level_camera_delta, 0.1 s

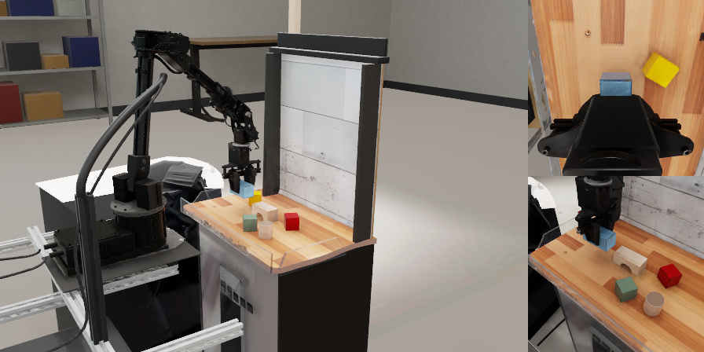R -50 381 1146, 0 100 -2, 82 2 57, 28. Camera 445, 0 30 95, 100 0 0

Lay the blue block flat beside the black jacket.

R470509517500500500472
